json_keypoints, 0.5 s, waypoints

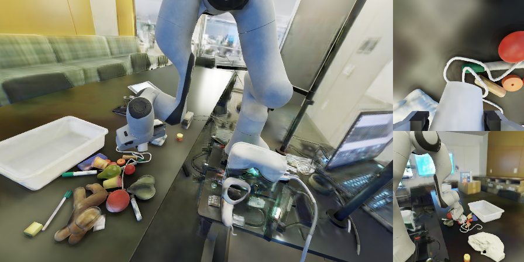R 435 139 120, 27 -41 -87, 65 74 -15, 51. Camera 99 640 587, 16 -83 -54, -95 -28 14
{"arm": {"points": [402.9, 188.1, 224.3, 411.7, 112.4, 125.1, 458.0, 164.8, 114.5]}}

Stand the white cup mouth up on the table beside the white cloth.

{"arm": {"points": [281.8, 105.5, 153.7, 309.7, -1.1, 95.2, 361.6, 41.7, 82.0]}}
